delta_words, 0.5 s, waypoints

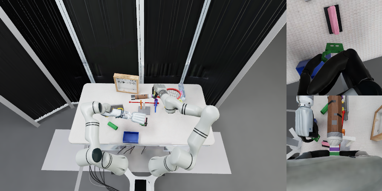R 68 942 640, -57 82 -9, -9 4 99, 19, tips -15 98 107, -32 117 133, -29 87 77, -41 86 60, -60 81 54. L -22 1130 518, 7 100 -3, 95 -8 -31, 49, tips 19 89 119, 43 128 141, 36 84 80, 49 85 63, 64 81 53. Camera 1255, 0 83 56, 100 1 0

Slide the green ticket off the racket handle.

R tipaway 0 close 19t500500500i500500500 L right 55 down 22 near 37 cw 13 tipleft 4 close 49t500500501i500500500
